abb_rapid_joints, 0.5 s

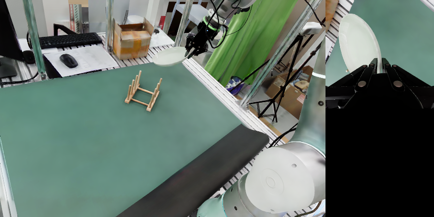R joints -13 -27 -12 86 21 30 20, 649 -306 211, 22 15 -96, -76 -59 -26, 7. Camera 32 416 718, 49 -53 -69, -55 -81 23
MoveAbsJ [-13.2,-27.3,-11.8,86.4,20.9,30.1,19.5], vmax, fine, tool0;
g_MoveTo 7.2;

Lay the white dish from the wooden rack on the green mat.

MoveAbsJ [-23.2,-29.6,-6.1,101.5,55.7,61.4,8.7], vmax, fine, tool0;
g_MoveTo 0.0;
